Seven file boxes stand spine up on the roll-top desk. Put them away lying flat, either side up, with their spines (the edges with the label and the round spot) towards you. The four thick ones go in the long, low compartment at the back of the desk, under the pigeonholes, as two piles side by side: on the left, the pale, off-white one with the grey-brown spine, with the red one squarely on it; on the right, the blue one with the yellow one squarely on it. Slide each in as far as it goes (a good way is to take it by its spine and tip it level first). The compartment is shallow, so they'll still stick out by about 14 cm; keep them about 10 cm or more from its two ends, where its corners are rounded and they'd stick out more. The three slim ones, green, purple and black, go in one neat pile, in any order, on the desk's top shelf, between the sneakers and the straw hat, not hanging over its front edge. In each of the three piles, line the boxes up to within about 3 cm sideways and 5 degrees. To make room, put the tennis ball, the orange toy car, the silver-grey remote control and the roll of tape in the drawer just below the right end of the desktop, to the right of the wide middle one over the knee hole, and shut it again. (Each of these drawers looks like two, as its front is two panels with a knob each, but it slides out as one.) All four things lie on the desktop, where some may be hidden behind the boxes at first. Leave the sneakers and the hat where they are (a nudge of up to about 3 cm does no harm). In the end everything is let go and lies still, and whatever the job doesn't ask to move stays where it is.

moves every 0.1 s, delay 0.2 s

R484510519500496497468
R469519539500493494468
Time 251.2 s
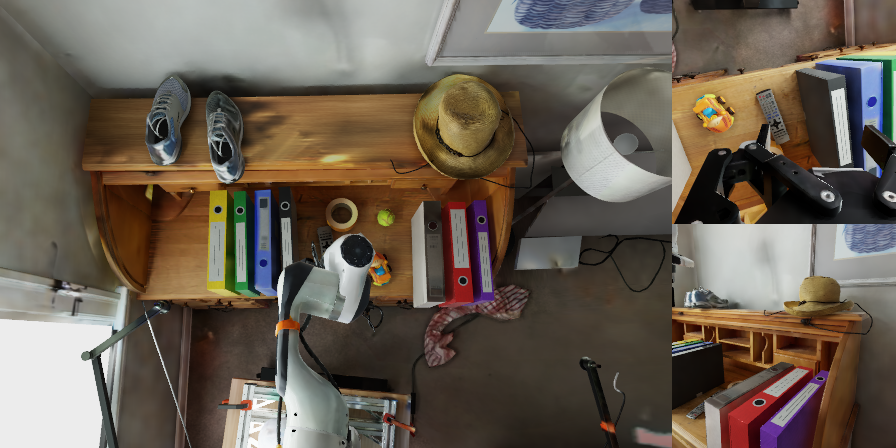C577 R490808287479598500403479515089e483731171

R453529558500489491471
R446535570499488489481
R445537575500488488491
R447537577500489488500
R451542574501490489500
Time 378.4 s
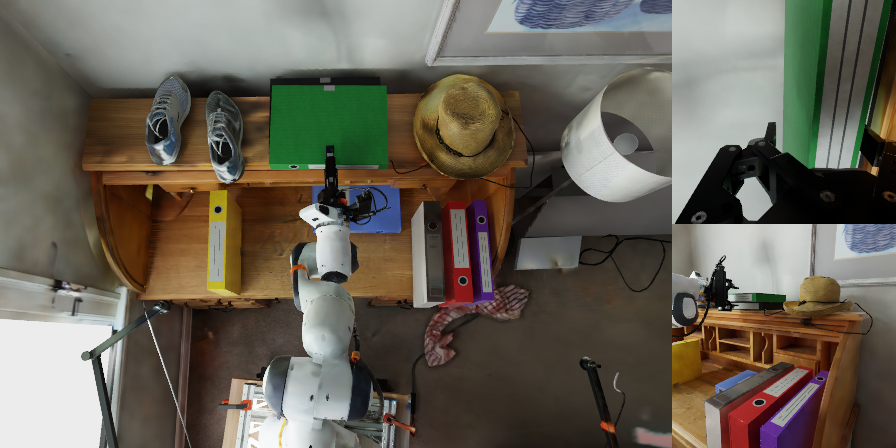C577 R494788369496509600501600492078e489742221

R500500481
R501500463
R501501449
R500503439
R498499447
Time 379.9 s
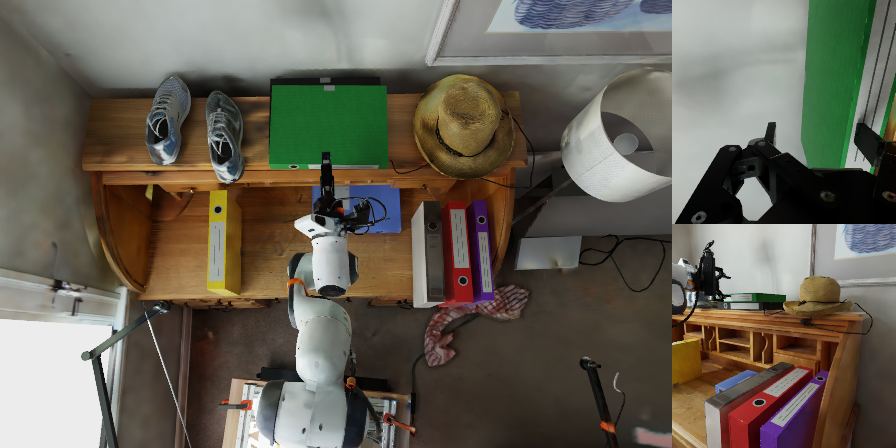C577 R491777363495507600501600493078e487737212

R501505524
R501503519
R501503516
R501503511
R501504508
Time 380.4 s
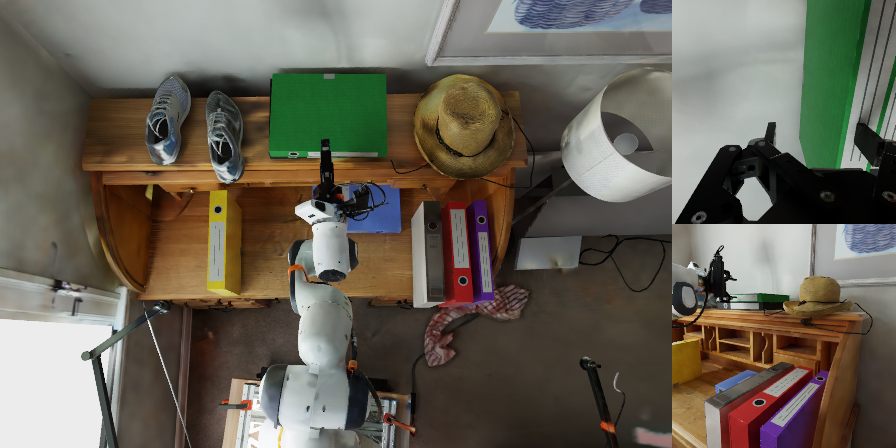C577 R491778370494506600501600494078e488740218

R501504506498502500500
R501504505497502500500
R501504505497502500500
R501503504
R501502503
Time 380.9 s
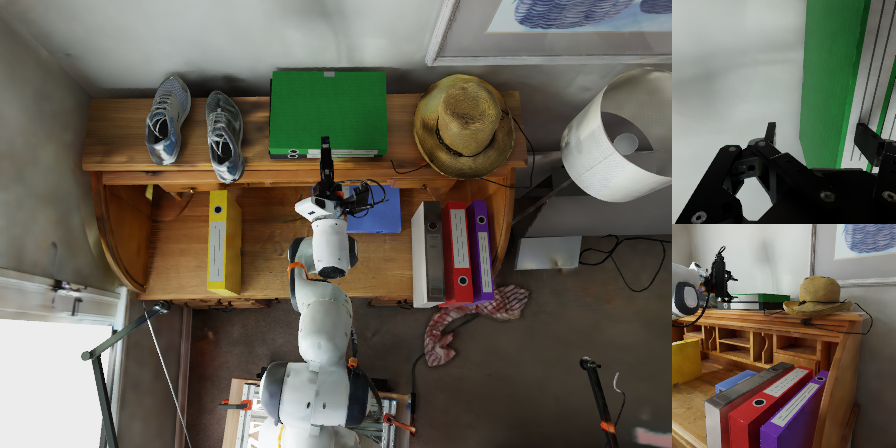C577 R491778371495507600500600493078e488740219

R502502501
R502501500
R503501499
R502500499
hold
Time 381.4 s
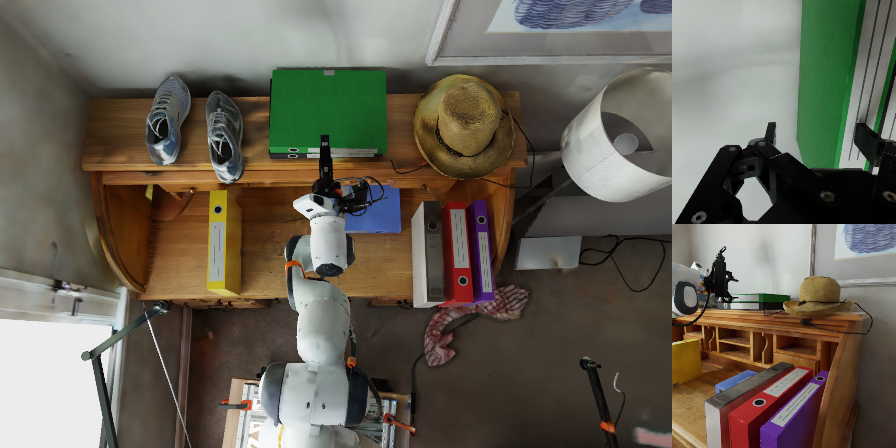C577 R491779372496509600501600491078e488740219

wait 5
R500497478
R501495457
R490496436489503508500
R478499419477506515500
R458507415465511525500
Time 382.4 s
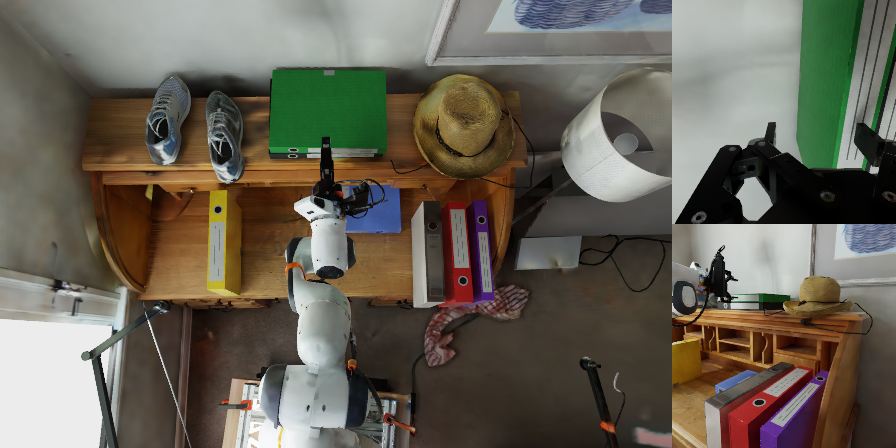C577 R491778368496510599501600490078e486738212

R445513414459517531500
R436522422461522533500
R451525439471519525500
R457535448472524523500
R458547459472533523500
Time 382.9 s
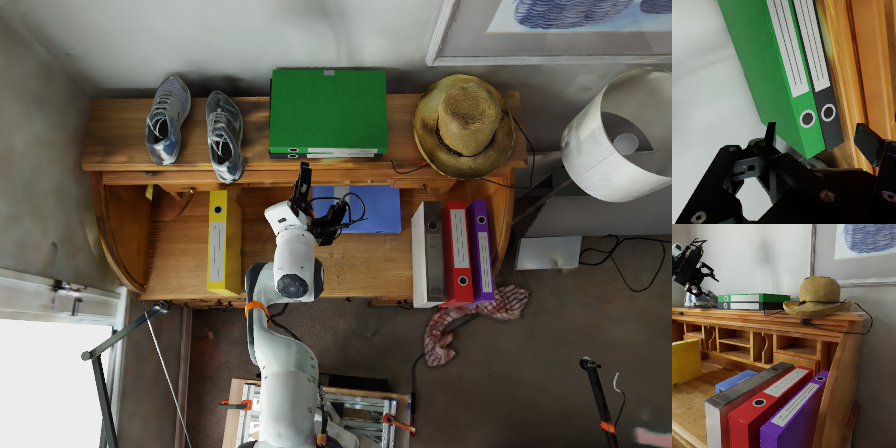C577 R467782343501555584462578450078e472732184

R446552465470541524500
R435551471472545523500
R432548475474547520500
R434546479474547519500
R440545485476543518500e538497574
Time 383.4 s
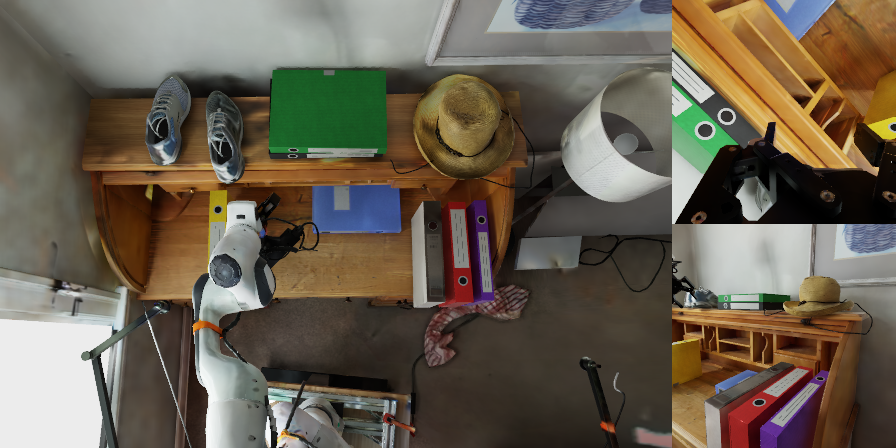C577 R443801330511582556425544451078e461734180

R459527495483532515500e552495570
R465516500485524516500
R473516504486519515500
R457531498480522519500
R442553495475521520500e561542610
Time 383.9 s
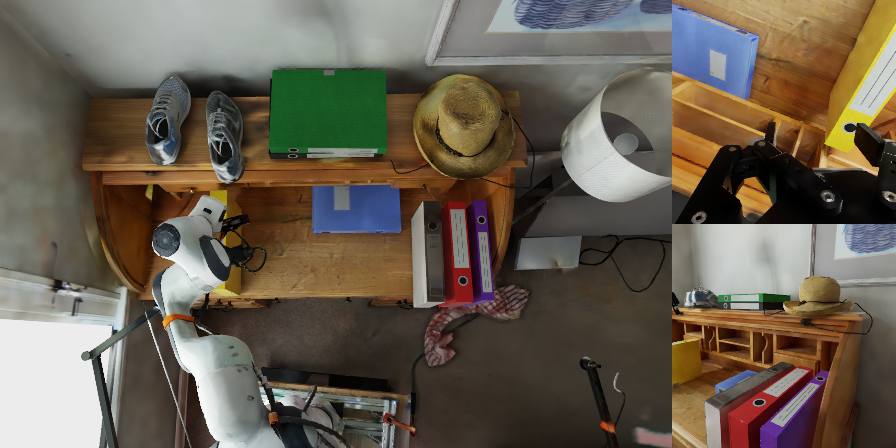C577 R424813323517594530406524476078e468736200

R432574493472519519500
R448585496478513511500
R467587500486508505500
R486562504493505500500
R495535506498504498500
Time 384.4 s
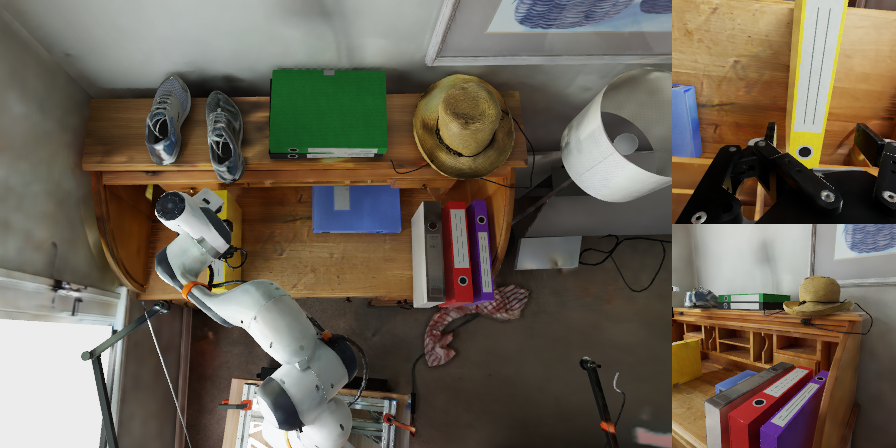C577 R405834319498600502400498491078e485745227

R498514508502504498500
R499504509504503497500
R500502507504503496500
R500504506504503496500
R501505504503502497500
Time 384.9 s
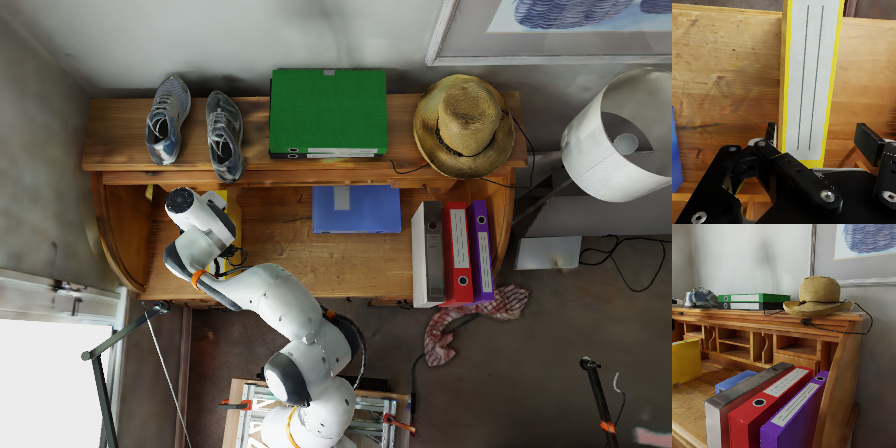C577 R404841319497600498400497493078e486751235

R502504503502502498500
R502502503
R503501502
R502500501
hold
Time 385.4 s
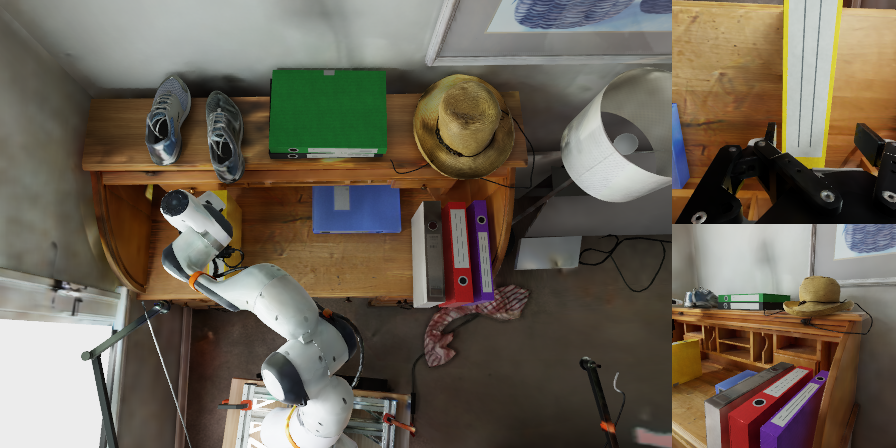C577 R404843321499600500400499495078e485751236

hold
hold
hold
hold
hold
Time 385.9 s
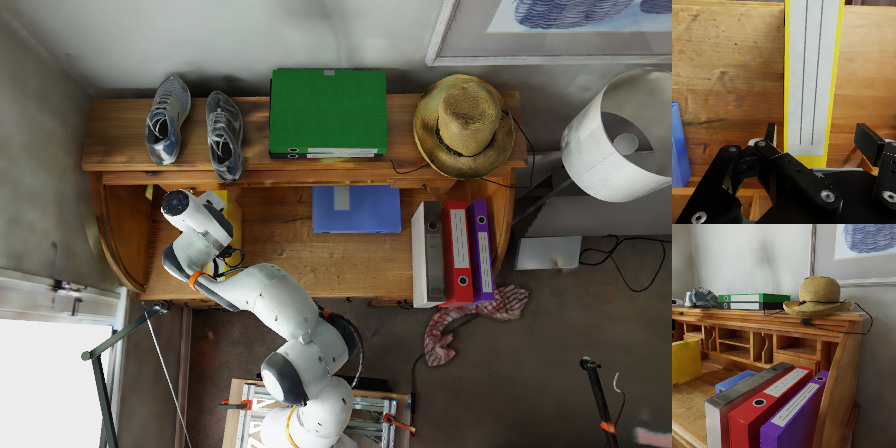C577 R404843321499600501400499495078e485751235

R500501498
R500501498
R500501498
R501513496
R501526495
R501533496
R501534498
R498534499
R496533500
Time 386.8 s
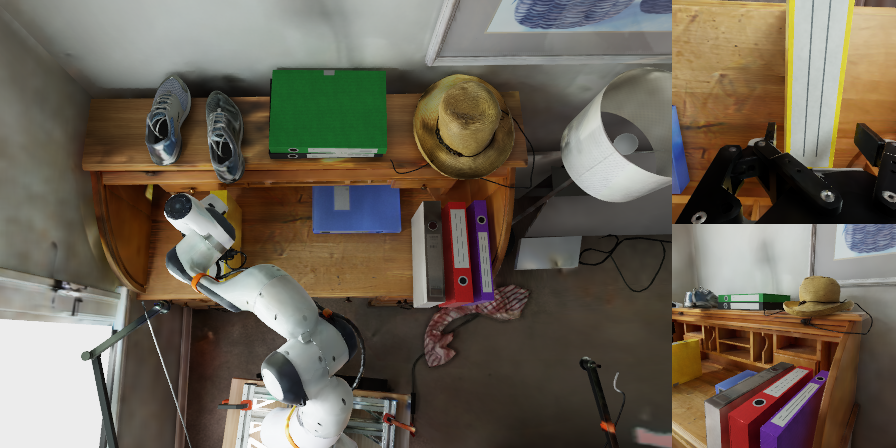C577 R405849320500600500400500495078e485752236

R495529501
R495525501
R495516502
R495507502
R495503502500500501460
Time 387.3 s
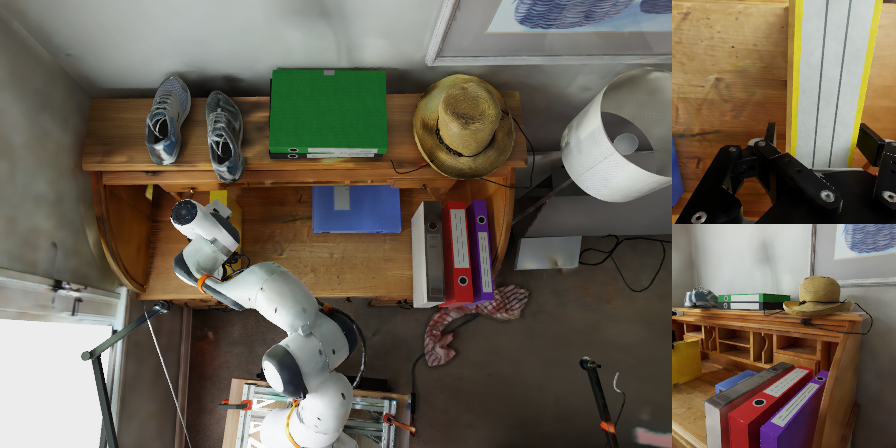C577 R405858319500600500400500495078e485754238

R496502502500500501460
R496502502500500501460
R496502502500500501460
R496502502500500500460
R496502502500500500460
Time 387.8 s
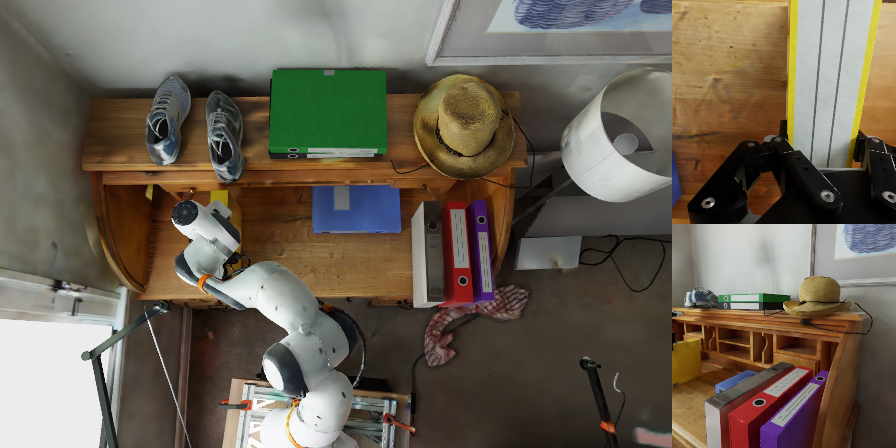C577 R405859319500600500400500495056e485754239

R496502502500500500460
R497502502
R497502502
R498502502
R498502502
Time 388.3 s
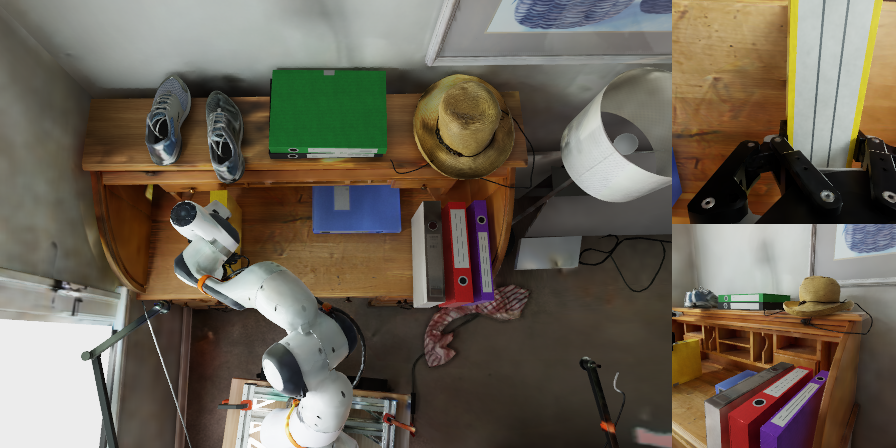C577 R405859319501600501400501495056e485755239

R498502501
R499502500
R499502499
R499502498
R499502498
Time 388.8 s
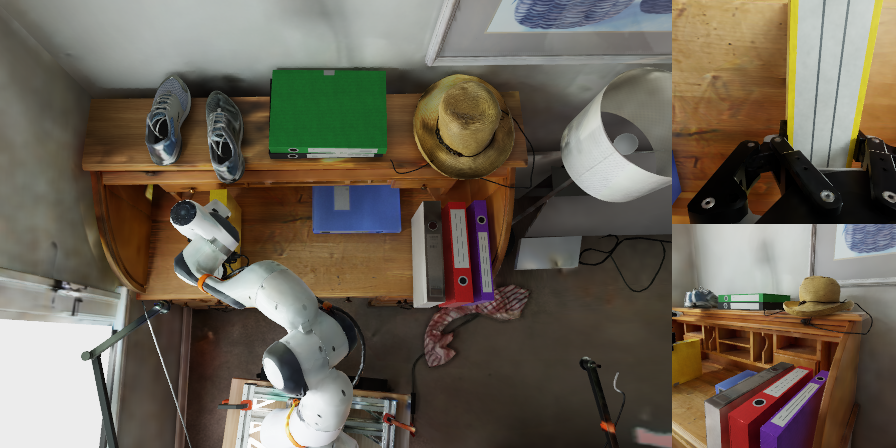C577 R404859320500600501400500495056e485755239

R499502498
R499502498
R499502498
R500502497
R500502497
R500502497
R500502497
R500502497
R498481490498501500490
R496459483497503500490
R514442473492513497490
R534428467489523493490
R551435465489532488490
R557447463490537484490
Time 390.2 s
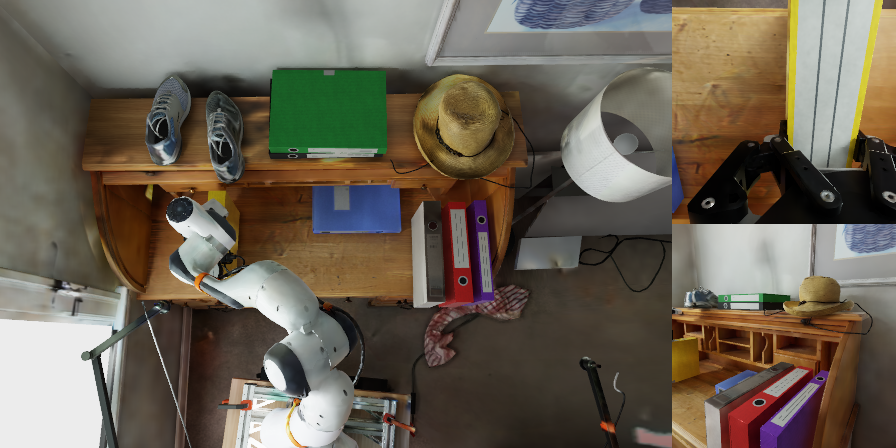C577 R407848315502600492400502508056e485752236

R554463463491541484490e486467455
R550475463492542484490e485471460
R547483466493543485490
R546487466493544486490
R543490466492545487490
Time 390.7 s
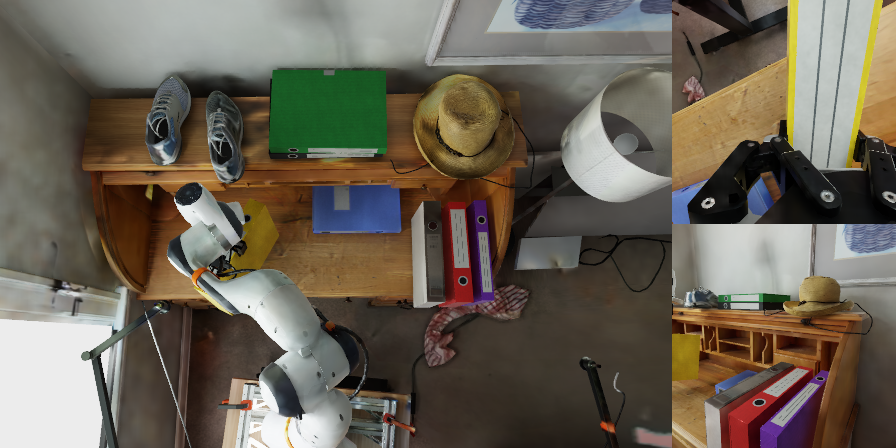C577 R424840307511597477418522553056e485746229

R542492466492545489490
R541493467491545491490
R540494467491545492490
R539495468490546494490
R537496468489546495490
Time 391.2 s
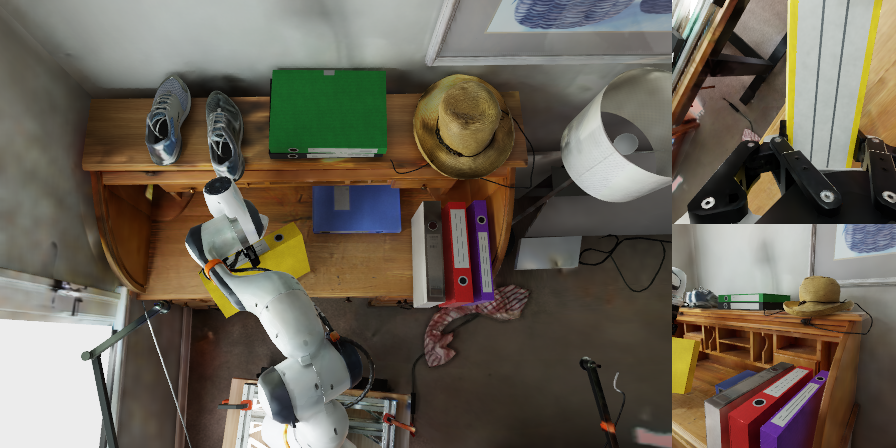C577 R437841301506593463456536582056e487744225

R534496470488546497490
R532497471488546498490
R530497473488546500490
R528498475488546502490
R527499478488546504490
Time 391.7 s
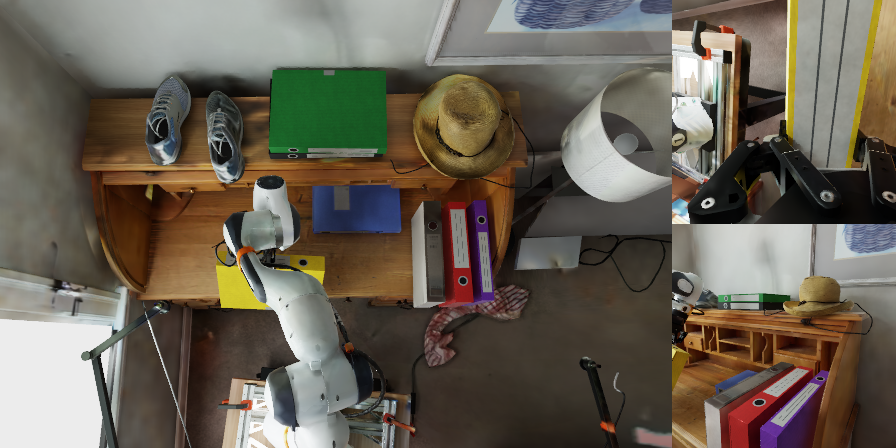C577 R450845296484586451505550586056e491742222

R525500482489547505490
R524502485490547506490e493484468
R524502488491547507490
R523502490492547509490
R523501492494547510490
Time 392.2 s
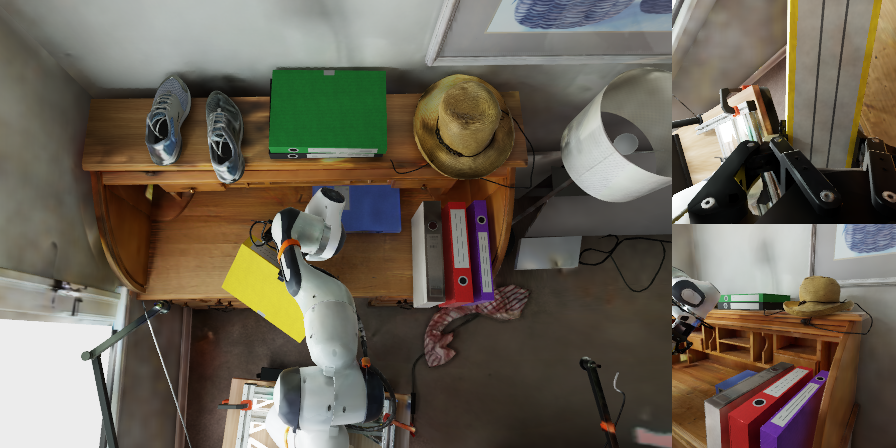C577 R460849292452574454542566562056e496741217

R524500494495547511490
R525500496495547511490
R526499498497548512490
R527499500498548513490
R529499501500548513490
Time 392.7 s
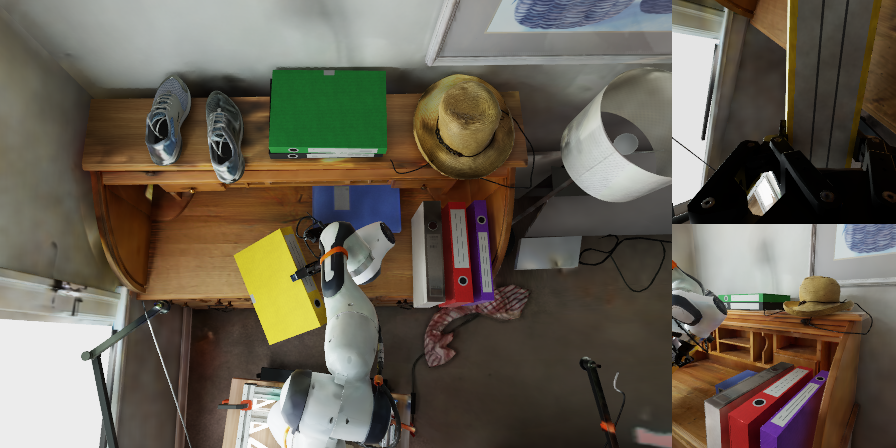C577 R469854292422560481555579527056e499739212

R531499501501547513490
R533500502504547513490
R535500502505547512490
R538500503507547511490
R540499502508547510490
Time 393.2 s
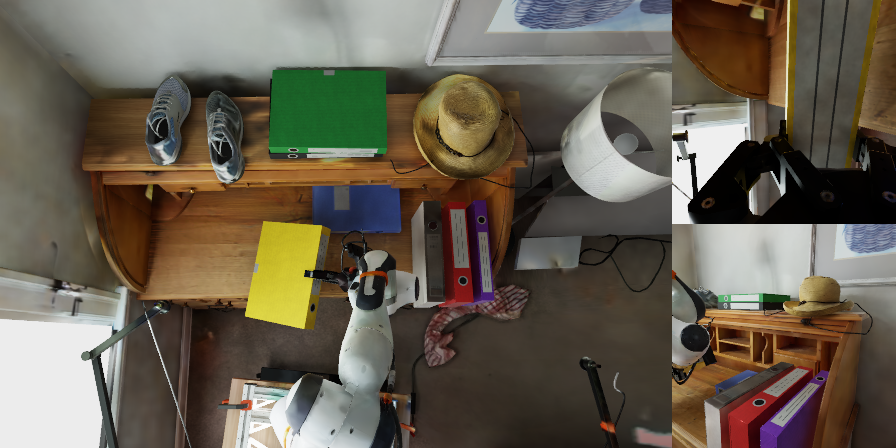C577 R479857295413543526543590496056e501738208

R542499502509548509490
R544500501509548508490
R547501500508548507490
R549502499508548506490
R550503500508548505490
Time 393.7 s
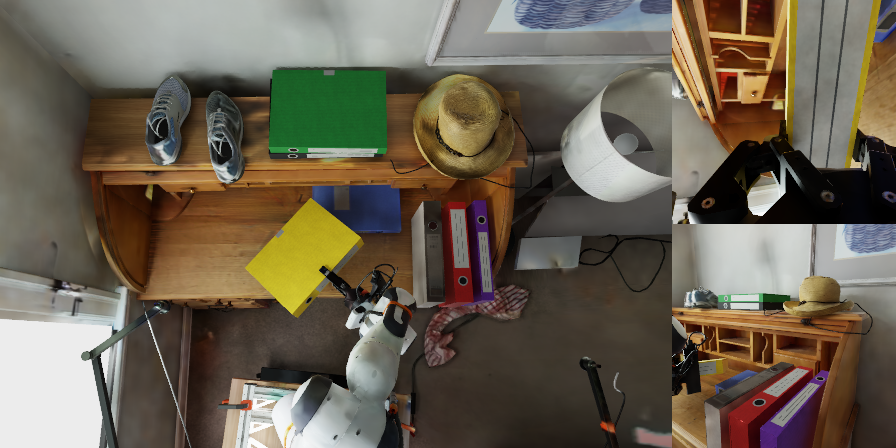C577 R490861298435525572520597484056e503738206

R551504501509548505490
R548511508509545503490
R545519515507542501490
R538525520505529498490e528524531
R532528523503518497490e531528531
